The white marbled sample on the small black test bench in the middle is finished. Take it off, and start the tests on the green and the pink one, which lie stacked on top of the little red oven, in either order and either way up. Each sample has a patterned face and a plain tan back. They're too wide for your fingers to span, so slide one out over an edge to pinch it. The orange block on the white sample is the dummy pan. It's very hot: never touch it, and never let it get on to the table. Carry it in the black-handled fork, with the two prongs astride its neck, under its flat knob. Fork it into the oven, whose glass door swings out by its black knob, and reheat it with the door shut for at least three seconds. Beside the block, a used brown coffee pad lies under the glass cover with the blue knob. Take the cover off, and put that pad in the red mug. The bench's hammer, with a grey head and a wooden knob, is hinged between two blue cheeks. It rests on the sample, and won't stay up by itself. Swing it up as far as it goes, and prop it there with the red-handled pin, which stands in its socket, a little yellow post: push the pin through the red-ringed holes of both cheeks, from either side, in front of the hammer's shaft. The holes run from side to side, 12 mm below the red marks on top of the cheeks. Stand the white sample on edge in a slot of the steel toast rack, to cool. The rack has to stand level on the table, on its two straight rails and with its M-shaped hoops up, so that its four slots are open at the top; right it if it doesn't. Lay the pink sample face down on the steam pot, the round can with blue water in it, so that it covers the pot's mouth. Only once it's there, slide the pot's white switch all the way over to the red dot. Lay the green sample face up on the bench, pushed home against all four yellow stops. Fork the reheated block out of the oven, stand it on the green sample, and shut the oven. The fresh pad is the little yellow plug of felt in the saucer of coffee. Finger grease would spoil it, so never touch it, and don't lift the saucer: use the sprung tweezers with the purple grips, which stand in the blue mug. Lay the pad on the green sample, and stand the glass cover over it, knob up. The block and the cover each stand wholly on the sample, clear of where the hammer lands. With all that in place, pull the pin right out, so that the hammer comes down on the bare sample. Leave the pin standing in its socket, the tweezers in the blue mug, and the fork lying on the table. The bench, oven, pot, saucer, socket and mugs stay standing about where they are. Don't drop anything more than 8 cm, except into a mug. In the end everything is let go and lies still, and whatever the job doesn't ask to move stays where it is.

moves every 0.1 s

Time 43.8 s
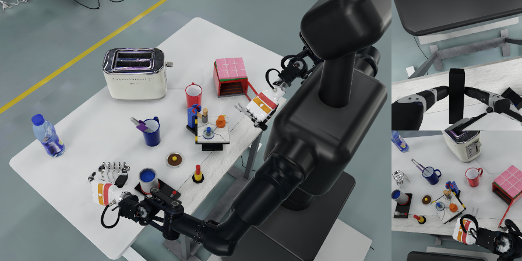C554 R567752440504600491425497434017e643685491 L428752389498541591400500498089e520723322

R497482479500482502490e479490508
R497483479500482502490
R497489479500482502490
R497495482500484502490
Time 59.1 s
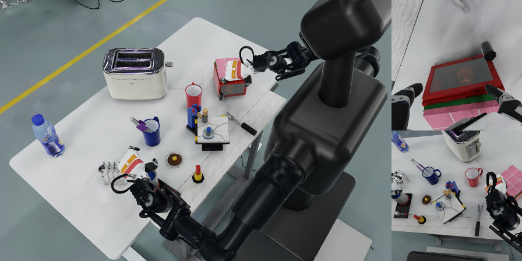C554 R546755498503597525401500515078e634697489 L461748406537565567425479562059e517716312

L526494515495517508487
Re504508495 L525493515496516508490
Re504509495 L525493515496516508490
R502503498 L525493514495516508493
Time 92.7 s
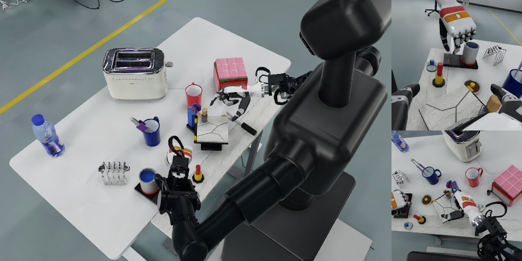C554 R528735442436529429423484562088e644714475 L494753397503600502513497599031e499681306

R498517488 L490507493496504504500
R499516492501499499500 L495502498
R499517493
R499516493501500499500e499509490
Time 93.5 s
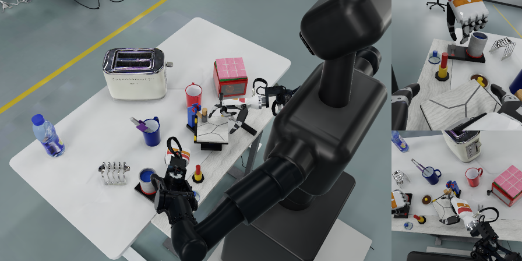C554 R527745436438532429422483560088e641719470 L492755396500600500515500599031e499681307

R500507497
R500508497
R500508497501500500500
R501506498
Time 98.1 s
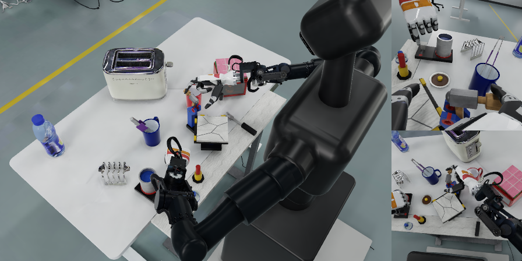C554 R505735459437533429422482561088e622715478 L492754397500600500514500599032e499681307

L528498511
L535498513
L522499507
L514507505
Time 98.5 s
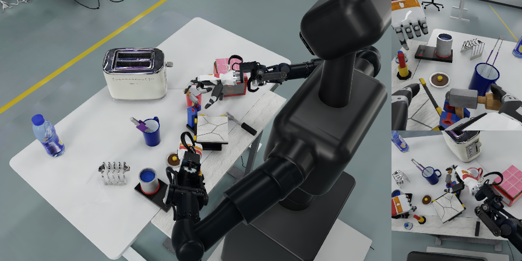C554 R505735459437533429422482561088e622715478 L502754400500600500515500599032e499683308

L510514504
L512515503
L509512503
L505510501
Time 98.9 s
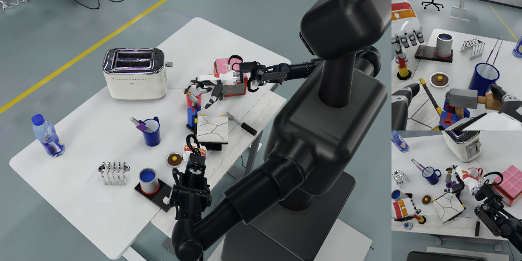C554 R505735459437533429422482561088e622715478 L506759402500600500515500599032e498687310

L502509500
L500508500e496499505
L501507500e496497506
L497502503
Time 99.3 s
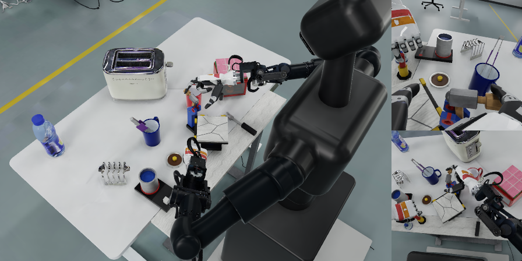C554 R505735459437533429422482561088e622715478 L506763401500600500515500599032e498688311

L498504502
L499506501
L500504500500500499465
L501501500500500499465
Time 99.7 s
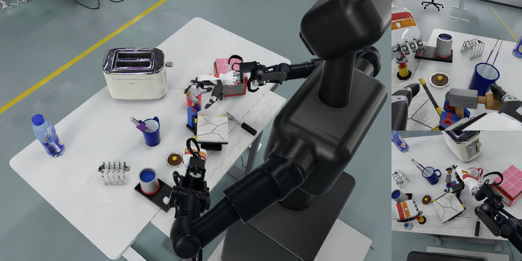C554 R505735459437533429422482561088e622715478 L506764402500600500515500599016e497688312

L500500500500500500488
L500500500500500500488
L500500500500500500488
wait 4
L500494500
L501487499
L500483499
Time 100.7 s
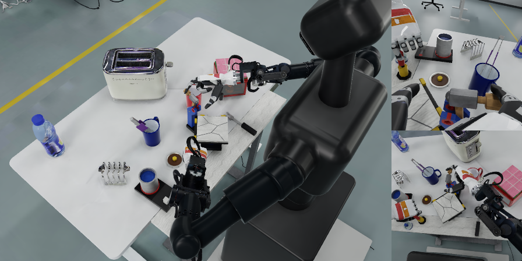C554 R505735459437533429422482561088e622715478 L506761402501600500515500599016e497687311

L499484499
L499482499
L499481499
L497475502500498498490
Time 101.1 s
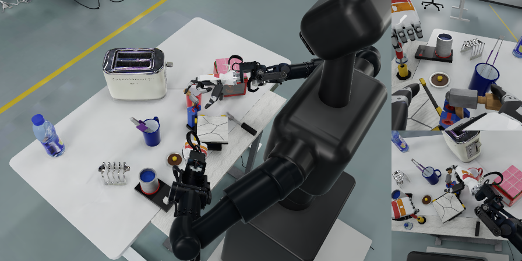C554 R505735459437533429422482561088e622715478 L506754402502600500515500599016e497683310

L496470504500496495490
L493477508500493490490
L492486511500491486490
L490492514501489486490
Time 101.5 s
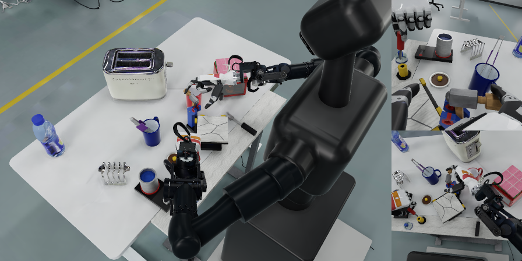C554 R505735459437533429422482561088e622715478 L504745406519598502503498600016e497680310

L492494515501489485490
L492497514500489484490
L492497514501490484490
L493498514501490485490
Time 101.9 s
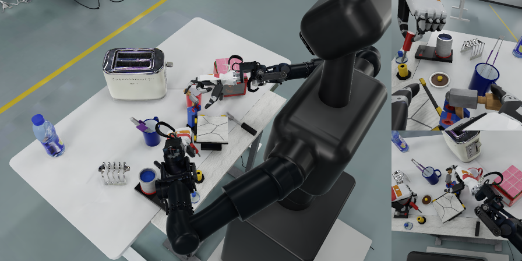C554 R505735459437533429422482561088e622715478 L500743411541591508486498599016e495684314

L493498514501489485490
L493499515501489484490
L492500514500490484490
L493501514500490484490
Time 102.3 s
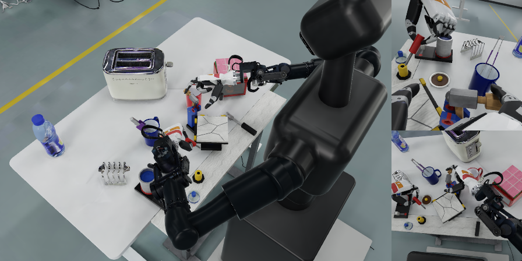C554 R505735459437533429422482561088e622715478 L497743417559579516471502596016e495688317

L493500515501489484490
L493501514501489484490
L494502513500489484490
L494502514500490484490
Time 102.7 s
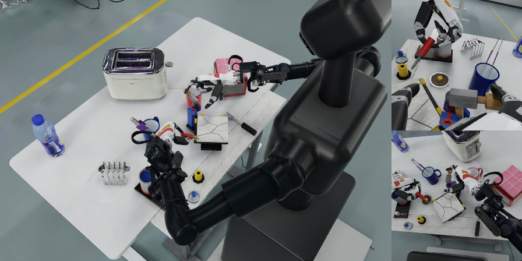C554 R505735459437533429422482561088e622715478 L494743423572563528457510590016e495692321

L494502514501490483490
L494503514501489483490
L494504514500489484490
L494504514500490484490
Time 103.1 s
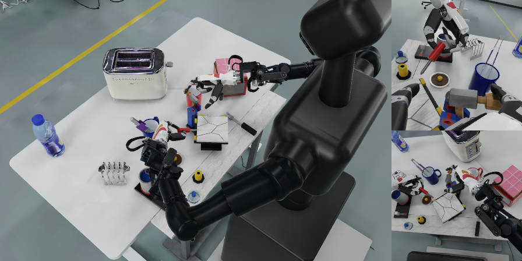C554 R505735459437533429422482561088e622715478 L490743429580544541446520582016e495697325

L494503514501490484490
L495504514501490484490
L495505514500490483490
L494506515500489483490
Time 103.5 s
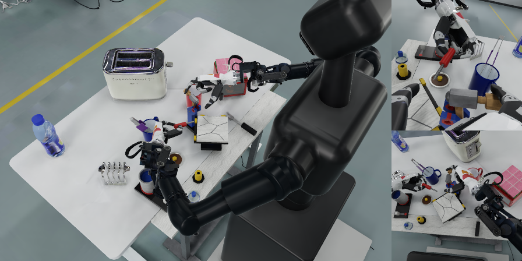C554 R505735459437533429422482561088e622715478 L487744435580525554440533573016e496702330

L495506515501489484490
L496508514501490485490
L496509512501491486490
L497507509500494490490
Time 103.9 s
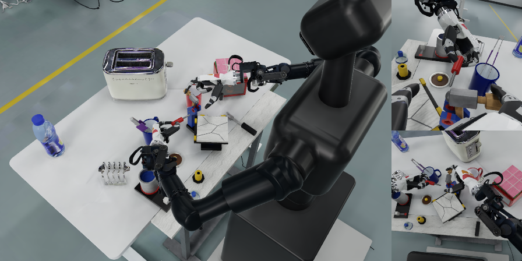C554 R505735459437533429422482561088e622715478 L485747440575508565439545565016e498706334

L501505507500497494490
L504502507501498496490
L504502507500498497490
L504503506
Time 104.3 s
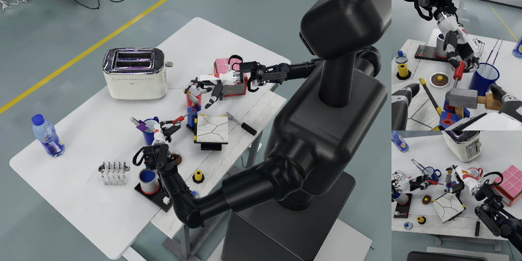C554 R505735459437533429422482561088e622715478 L486749442573504568439548563016e499708337

L503502506500499498490
L503502505501499498490
L503501505501499498490
L502500503
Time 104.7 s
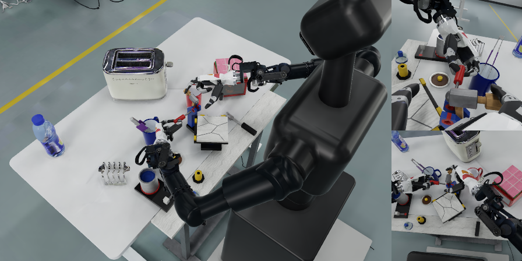C554 R505735459437533429422482561088e622715478 L487749444573502569440549563016e500709338

hold
hold
hold
L501500500
L503501500499500500490
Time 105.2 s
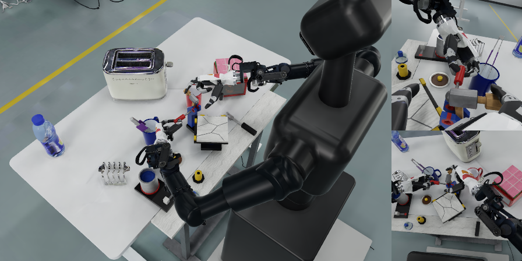C554 R505735459437533429422482561088e622715478 L487750445572502569439549562016e500710338

L503500500
hold
hold
hold
L502500501
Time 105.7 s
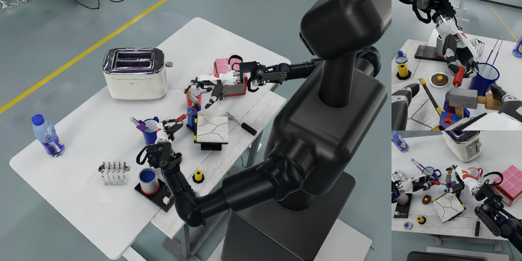C554 R505735459437533429422482561088e622715478 L488749445573502569439550562016e500710338

L503500502
L504500503
L505500504
L506500504
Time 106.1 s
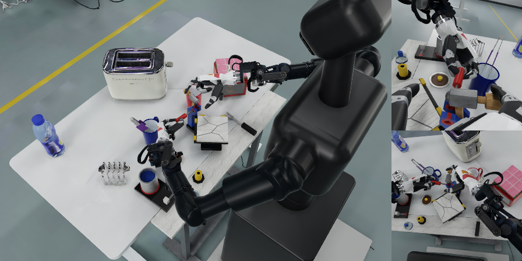C554 R505735459437533429422482561088e622715478 L488749446572502569439550562016e500710338

L506500504
L506500504
L507500505
L507500505
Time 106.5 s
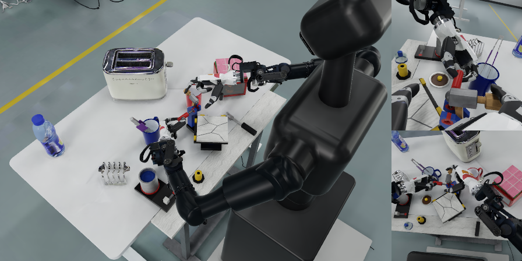C554 R505735459437533429423482561088e622715478 L490750447572503569439550562016e501710339

L507500505500501501490
L506500505
L506500505
L506500505
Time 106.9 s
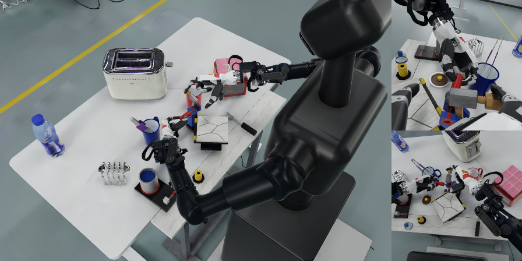C554 R505735459437533429423482561088e622715478 L492750449573503569439550562016e501711340

L506500505
L506499505
L507499505
L507499505
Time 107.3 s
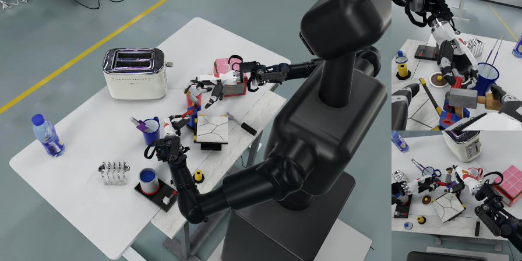C554 R505735459437533429423482561088e622715478 L494750450573503569439550562016e501711341

L506500504
L504500503
L503500502
L502500501
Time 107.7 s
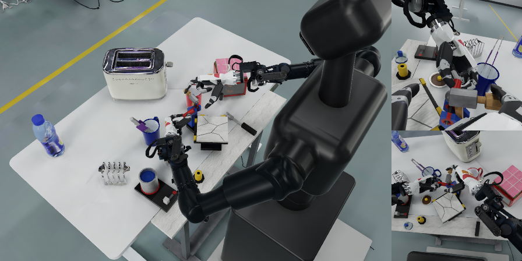C554 R505735459437533429423482561088e622715478 L495750451573503569439549562016e502712342

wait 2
L501500500500501500526
L501500500500501500526
L501500500500500500516
L499500500500500500505
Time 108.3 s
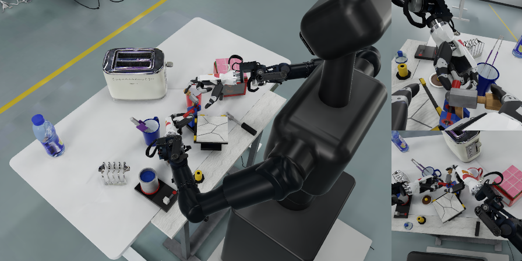C554 R505735459437533429423482561088e622715478 L496749451573503568440549563031e502712342

hold
hold
hold
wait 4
R505499494 L489497491499499498500
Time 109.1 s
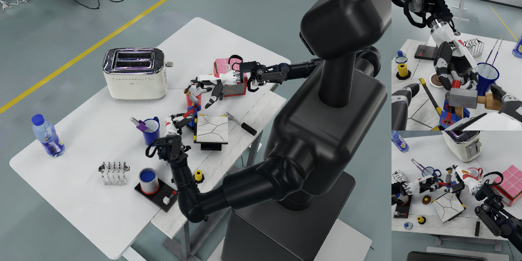C554 R505735459437533430423482561088e623715478 L495749451573503568440550563031e501711341

R510498489 L478495481498498497500
R508499489 L480498484498497499500
R509499487 L488497491495495494500
R513499484 L493494494492492488500
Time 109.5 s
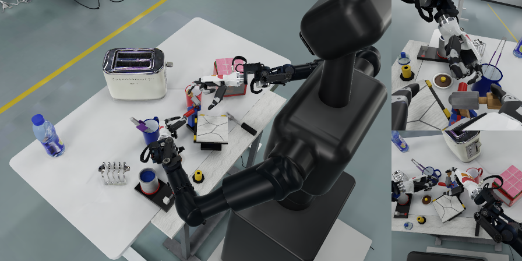C554 R508734456436533430423482562088e626714478 L489748446569500572441559556031e500709338

R521495495500498499500 L494493492492491489500
R527491509501497498500 L498496490492492489500
R520491511 L499499492494495493500
R514504502504493497493 L501500490494494492500e494489492
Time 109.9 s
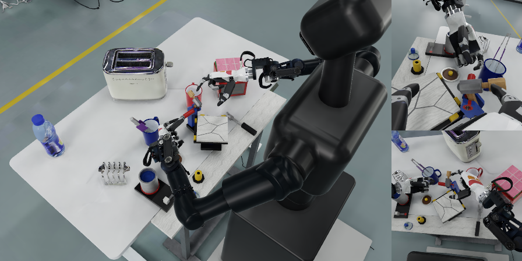C554 R517733459440537429421483559088e633711481 L489746443561498579446572543031e499708335

R515515497508487493493 L503500486492492488500e492486488
R515518500510485491487 L503499482491491489500
R514518500510485491490 L505500481492491489500
R514518500510486491500 L511504477491491487500
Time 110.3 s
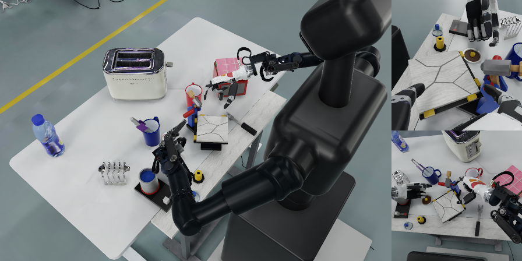C554 R523742460460554426409489540074e633705485 L491746437550498586456585528031e498704330

R514518500509486492500 L513505475491491487500e496484482
R513518499509485492500 L517506473491492487500e495481480
R514519499509485491500 L513502472491491489500
R510519498507489494500 L517504471491491489500
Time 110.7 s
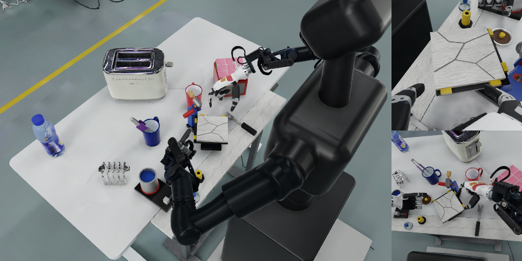C554 R529751462482568429402497522074e629701488 L498748426538501592471595511031e497699323

R506520498504492496500 L522509469491492489500
R504515495502494497500 L515507477494495492500e500487486
R501510494 L516507478495495493500e499485487
R500510492 L515504476494494493500
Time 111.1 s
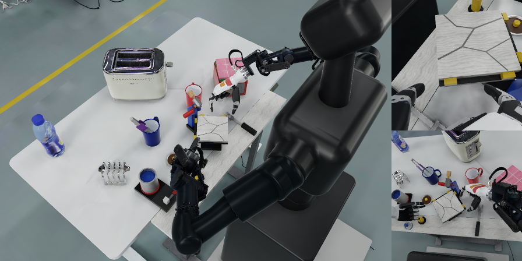C554 R531757462488571431401500516074e627701488 L506751417530504595483599501031e498696316

R500510492 L518507475494495492500
R501506488 L519511475494495493500
R500501486 L519512476494495493500e503490488
R500499485 L518511479495496493500e500488491
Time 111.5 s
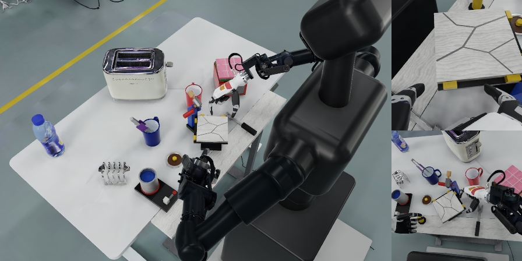C554 R531759460488571431401500516074e627702487 L515755407524509597495600492031e500694311

R500499487 L509505485497496497500
R501499489 L506504490498498498500
R500499487 L504503494
R500499484 L501501498
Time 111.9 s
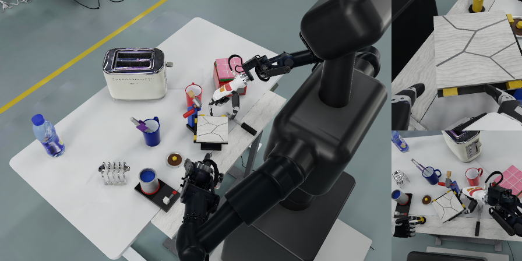C554 R530760457488571431401500517074e627703487 L517756405522510597498599490031e500692309

R500499482 Le494491503
R501499487 Le493489504
R501499488 L494496502
R501499488 L497498500
